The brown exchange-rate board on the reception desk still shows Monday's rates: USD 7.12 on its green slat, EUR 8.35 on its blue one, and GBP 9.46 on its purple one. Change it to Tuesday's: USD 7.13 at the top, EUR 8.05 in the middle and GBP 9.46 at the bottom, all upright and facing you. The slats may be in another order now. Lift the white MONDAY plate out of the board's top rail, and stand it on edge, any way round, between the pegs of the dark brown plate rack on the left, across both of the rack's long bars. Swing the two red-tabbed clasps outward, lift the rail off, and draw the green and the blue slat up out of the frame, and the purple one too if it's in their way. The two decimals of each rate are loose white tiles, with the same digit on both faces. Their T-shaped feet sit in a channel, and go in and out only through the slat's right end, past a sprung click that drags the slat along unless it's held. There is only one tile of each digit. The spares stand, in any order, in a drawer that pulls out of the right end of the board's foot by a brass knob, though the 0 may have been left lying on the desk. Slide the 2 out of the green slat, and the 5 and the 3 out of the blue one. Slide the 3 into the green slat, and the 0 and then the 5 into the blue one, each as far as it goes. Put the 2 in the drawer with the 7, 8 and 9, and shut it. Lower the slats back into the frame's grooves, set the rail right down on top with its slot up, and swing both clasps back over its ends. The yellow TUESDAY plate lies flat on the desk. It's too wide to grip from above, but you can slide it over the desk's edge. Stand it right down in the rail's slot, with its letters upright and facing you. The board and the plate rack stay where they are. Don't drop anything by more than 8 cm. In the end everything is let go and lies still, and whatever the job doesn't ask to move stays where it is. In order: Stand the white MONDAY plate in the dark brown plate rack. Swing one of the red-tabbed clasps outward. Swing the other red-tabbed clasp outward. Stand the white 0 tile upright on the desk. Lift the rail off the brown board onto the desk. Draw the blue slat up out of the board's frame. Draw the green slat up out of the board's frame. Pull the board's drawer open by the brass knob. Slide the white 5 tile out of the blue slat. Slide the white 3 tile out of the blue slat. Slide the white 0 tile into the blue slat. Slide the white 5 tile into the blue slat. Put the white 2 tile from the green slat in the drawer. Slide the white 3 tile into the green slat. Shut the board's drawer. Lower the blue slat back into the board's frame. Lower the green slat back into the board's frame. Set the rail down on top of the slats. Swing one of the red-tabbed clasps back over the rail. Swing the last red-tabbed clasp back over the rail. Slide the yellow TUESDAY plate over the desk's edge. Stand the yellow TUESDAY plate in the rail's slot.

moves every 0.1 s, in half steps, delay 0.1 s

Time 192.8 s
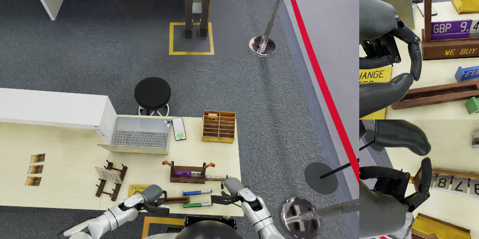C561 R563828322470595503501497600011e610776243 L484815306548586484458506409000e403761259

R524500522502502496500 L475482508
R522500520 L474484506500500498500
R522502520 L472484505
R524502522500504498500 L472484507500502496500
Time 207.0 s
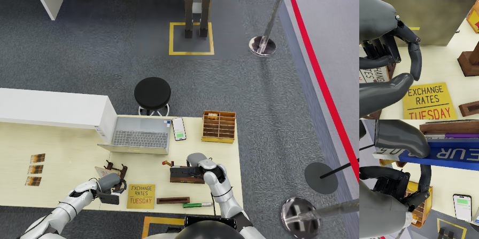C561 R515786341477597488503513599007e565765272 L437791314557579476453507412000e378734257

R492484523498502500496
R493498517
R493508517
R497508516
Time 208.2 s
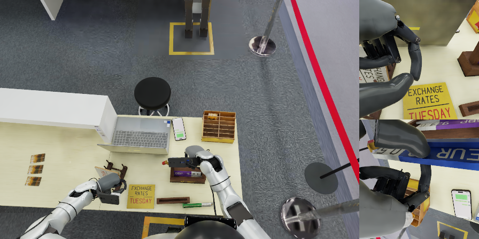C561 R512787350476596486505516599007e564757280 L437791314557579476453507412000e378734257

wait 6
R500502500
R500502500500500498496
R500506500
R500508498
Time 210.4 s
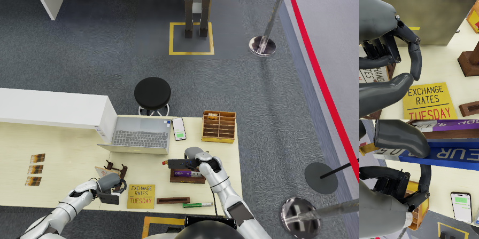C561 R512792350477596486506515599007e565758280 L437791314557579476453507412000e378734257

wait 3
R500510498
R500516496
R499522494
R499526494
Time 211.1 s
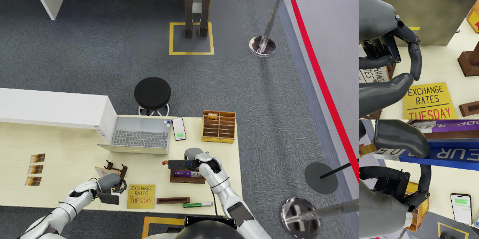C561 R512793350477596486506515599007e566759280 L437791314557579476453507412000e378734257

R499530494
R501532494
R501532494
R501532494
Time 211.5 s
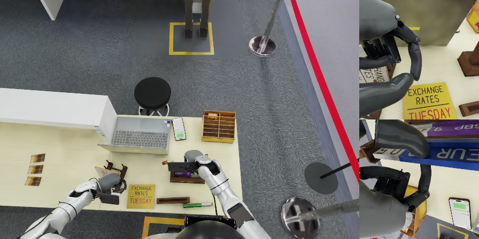C561 R512799348477596486506515599007e566760279 L437791314557579476453507412000e378734257

R499530494
R499530494
R500518496
R502516496
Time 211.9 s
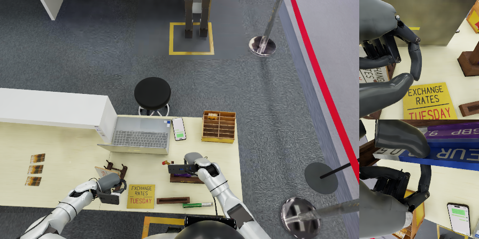C561 R512805347477596486506515599007e567761278 L437791314557579476453507412000e378734257

R500516496
R502518496
R500514498
R500512498500500498514
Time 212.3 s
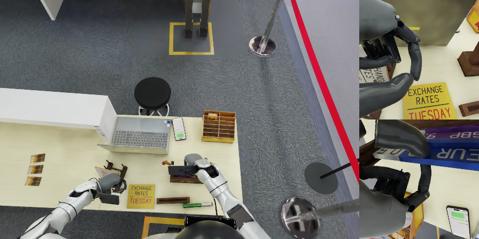C561 R512808347477596486506515599007e567761278 L437791314557579476453507412000e378734257

R500510498e511500505
R500510496500500500496e512500505
R506512499502500498492
R502510500
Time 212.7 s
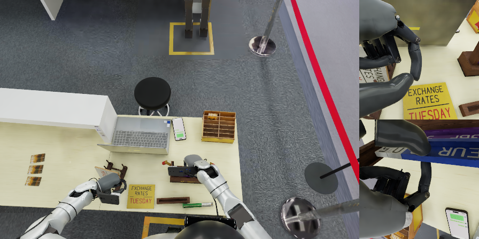C561 R512810346477596487506515599008e568761278 L437791314557579476453507412000e378734257

R502508498498500498514
R502508496498500498514
R502506496500500498506
hold
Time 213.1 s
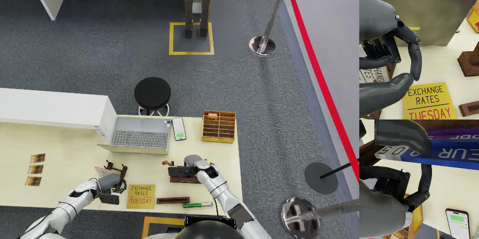C561 R512811346478597486506515599013e568761278 L437791314557579476453507412000e378734257

hold
hold
R500502500500500500517
R500502500500500500517
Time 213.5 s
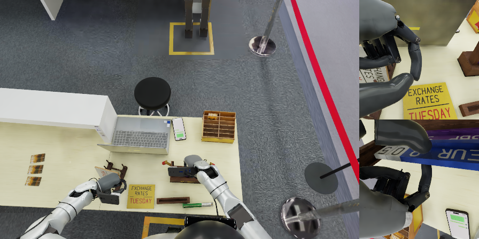C561 R512811346478597487506515599014e568761278 L437791314557579476453507412000e378734257

R500500500500500500508
hold
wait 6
R500478504
R501458508
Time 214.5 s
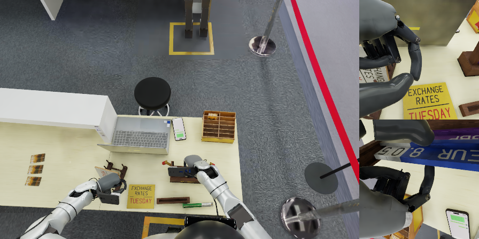C561 R512811346478597486506515599028e568762278 L437791314557579476453507412000e378734257

R503442492507502507500
R506438473513500513500
R509452445515500515500
R514458432518500516500
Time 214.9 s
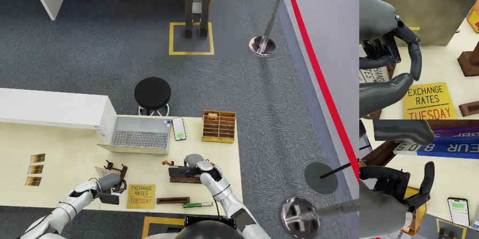C561 R512798343473596493505508600028e572766273 L437791314557579476453507412000e378734257

R518494428513498513500
R522524432509496505500
R512524457
R511530465502498500500e504518455
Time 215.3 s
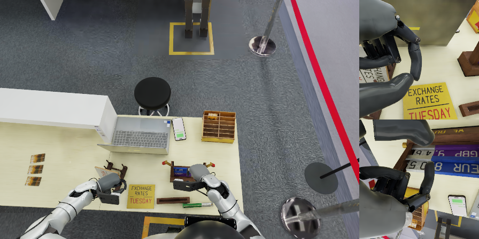C561 R515796331466594501503500600028e578775260 L437791314557579476453507412000e378734257

R514540459504496500500e509520445
R514544455
R516546460
R516552458500496498500
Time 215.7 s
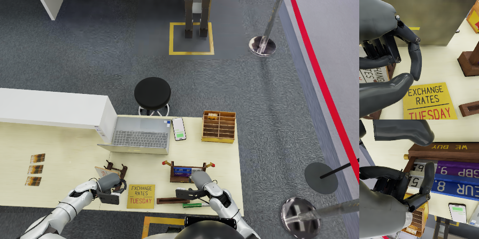C561 R518804323466594503501498600028e581779250 L437791314557579476453507412000e378734257

R516556456500494496500
R518556458
R518556456498496496500
R518552458
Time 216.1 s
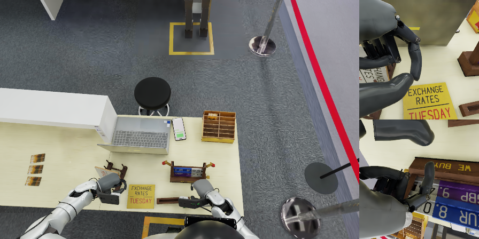C561 R521813316467594503499497600028e586780244 L437791314557579476453507412000e378734257

R512532475e506502475
R508528479500498498500
R506526479
R508528477
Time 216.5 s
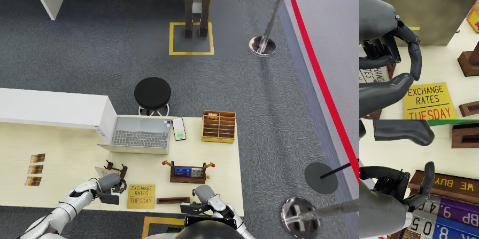C561 R523821310468595502497497600028e589781239 L437791314557579476453507412000e378734257

R506522481500498498500
R507518485
R505514489
R503512492
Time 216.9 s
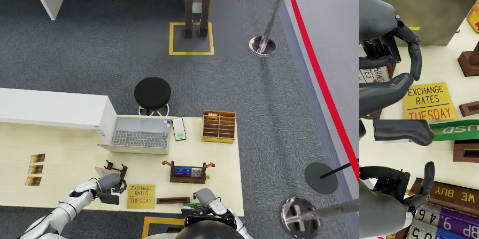C561 R525825306469595502496497600028e591781236 L437791314557579476453507412000e378734257

R503510492
R503510492
R503510492498498498500
R503510492
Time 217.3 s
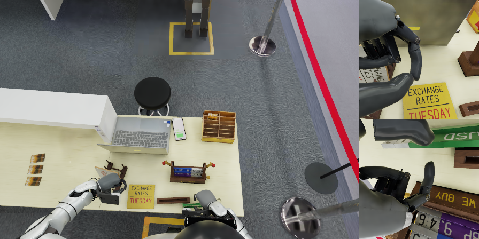C561 R525827305469595501496497600028e591781235 L437791314557579476453507412000e378734257

R502508496
R500504498
hold
hold
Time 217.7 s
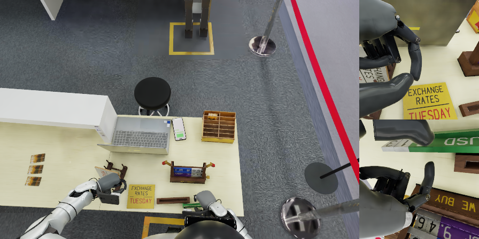C561 R526828304470595501495498600028e591781235 L437791314557579476453507412000e378734257

hold
R500514498500500500494
R500530498502498500494
R500532498
R500528500
R498516502500500500492
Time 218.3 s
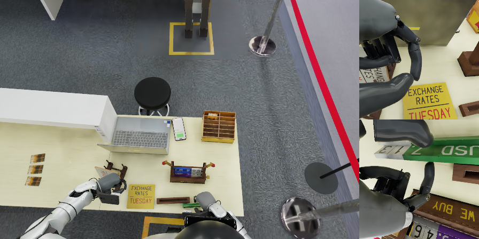C561 R526834303470595501494497600026e591781236 L437791314557579476453507412000e378734257

R498504500500500500492
R496498502500500502491
R496500502500500502494
R498500502500502500490
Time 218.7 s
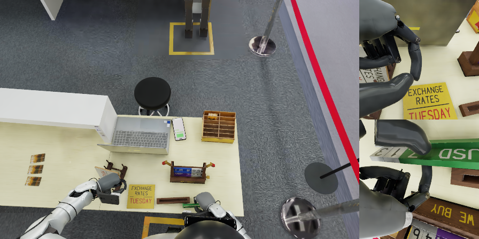C561 R526835303469595501494497600011e590781236 L437791314557579476453507412000e378734257

R498500502500502500492
R498478500
R500458500
R502436502
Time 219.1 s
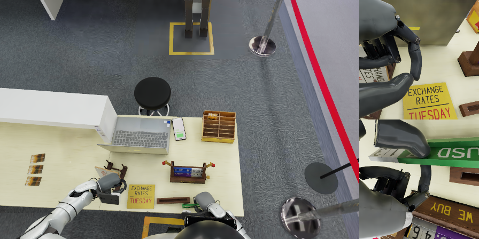C561 R525832303470595501494497600007e590781236 L437791314557579476453507412000e378734257

R502424502
R500450504
R500486504
hold
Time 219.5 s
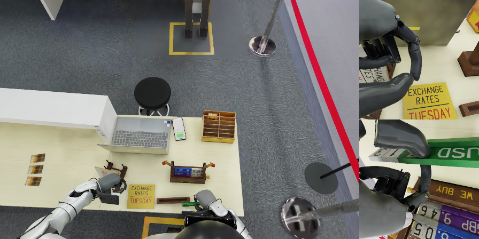C561 R525821303469595501494497600007e591781235 L437791314557579476453507412000e378734257

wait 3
R491466531496502500496
R479434560490506501496
R469410583494508503496
R467412579494506503496
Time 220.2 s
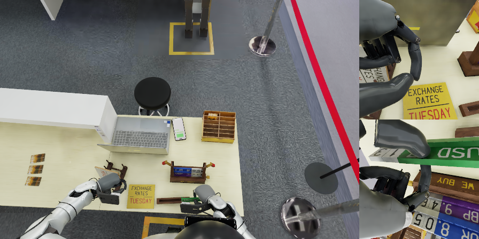C561 R523814310470595496497503600007e586780241 L437791314557579476453507412000e378734257

R469412579494506503496
R469412579492506501496
R469416581492506501496
R469416583494506503496
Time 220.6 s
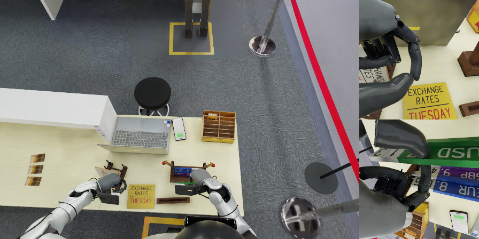C561 R518800324470595491501509600007e575777254 L437791314557579476453507412000e378734257

R476426589494506503496
R478432592494504503496
R488464567
R493490537
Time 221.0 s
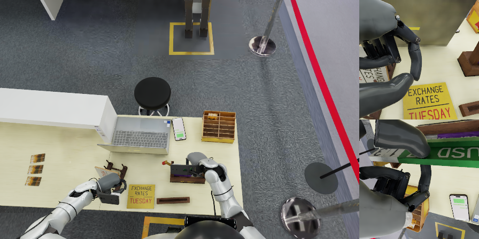C561 R513785343469594487505515599007e565765272 L437791314557579476453507412000e378734257

R498508520
R499506516
R499504514
R499504512500502498496
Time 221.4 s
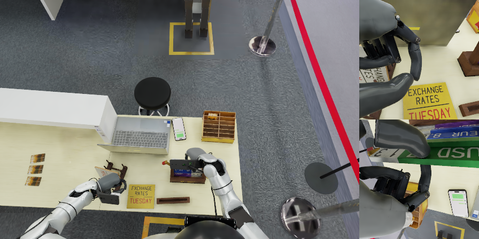C561 R512786348468594487505515599007e565761277 L437791314557579476453507412000e378734257

R499504510
R497502510
R499502510
R499500508
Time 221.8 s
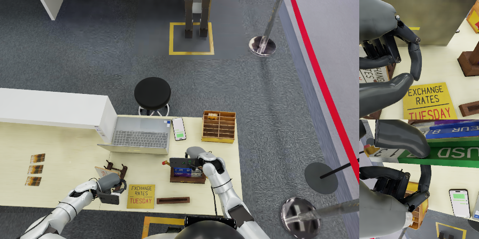C561 R512787349469594487507516599007e565760278 L437791314557579476453507412000e378734257

R500500504
R500498502
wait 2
R498500502
hold
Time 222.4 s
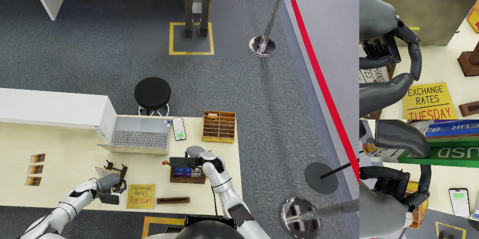C561 R512787350469594487506516599007e565759279 L437791314557579476453507412000e378734257

R500504500
R500506500
R500510498
R500512498
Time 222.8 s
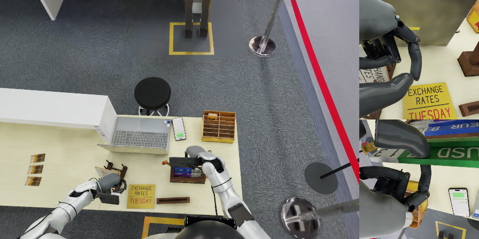C561 R512788351469594488506515599007e565759279 L437791314557579476453507412000e378734257

R500512496
R500510498e514504503
R500510498e514502503
R506512499
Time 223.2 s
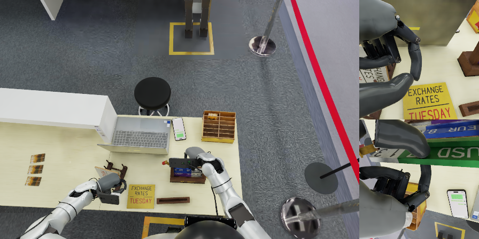C561 R511789350468594487506516599007e566760279 L437791314557579476453507412000e378734257

R502510498
R500512498
R500510498
R500510498
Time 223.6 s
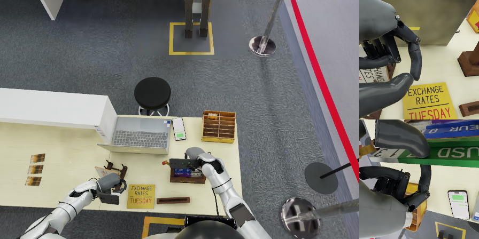C561 R512791350469594488506515599007e567760279 L437791314557579476453507412000e378734257

R500508498
R502506498
hold
hold
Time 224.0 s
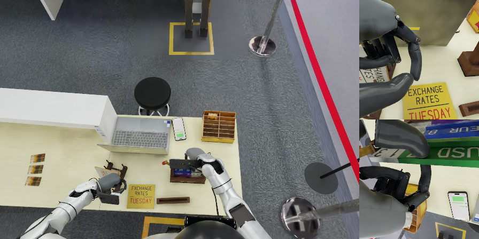C561 R512792350469594487506515599007e567760279 L437791314557579476453507412000e378734257

hold
R500508498
R500512498
R500520496
R500524496
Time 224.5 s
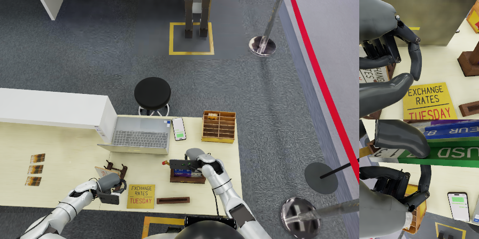C561 R512793350469594488506515599007e568761279 L437791314557579476453507412000e378734257

R500518496
R500514496
R500516496
R502518496
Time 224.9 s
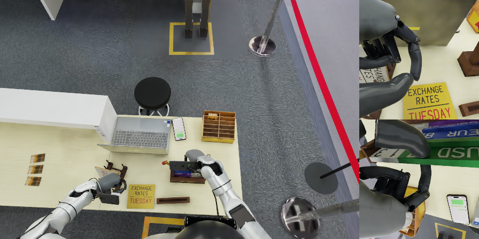C561 R512796349469594488506515599007e568761278 L437791314557579476453507412000e378734257

R502514498
R500508498
R500508498500500502514
R500510498e512500503
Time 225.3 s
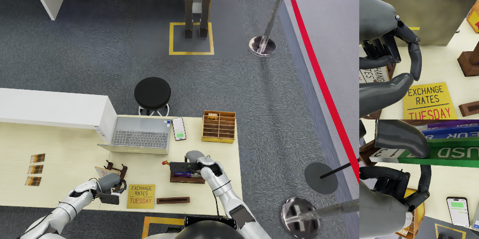C561 R512799349469594488506515599007e568762277 L437791314557579476453507412000e378734257

R502512498500500500496e512500505
R504510500500500498493
R502506500498500498511
R502504500498500498514
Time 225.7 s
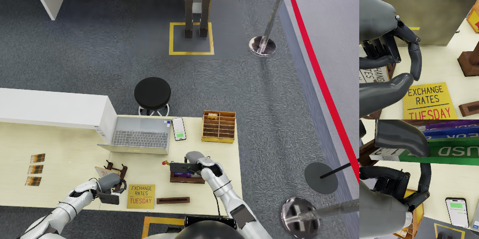C561 R512801348468594488506515599009e570762278 L437791314557579476453507412000e378734257

R500502500500500500506
hold
hold
hold
